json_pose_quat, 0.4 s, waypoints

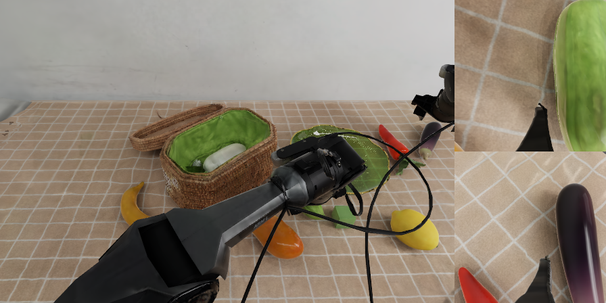R 589 -516 102, 50 -43 -75, -66 -75 -1, 68. L 384 -150 49, 42 -11 -90, 27 -93 24, 64. Camera 15 27 516, 74 -1 -67, 0 -100 1
{"right": {"position": [0.589, -0.516, 0.102], "rotation": [0.120, 0.875, -0.334, 0.330], "gripper": 0.068}, "left": {"position": [0.384, -0.150, 0.049], "rotation": [0.092, 0.961, 0.159, 0.205], "gripper": 0.064}}

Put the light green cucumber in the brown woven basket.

{"right": {"rotation": [0.120, 0.875, -0.333, 0.330]}, "left": {"position": [0.394, -0.154, 0.026], "rotation": [0.097, 0.962, 0.157, 0.200], "gripper": 0.063}}
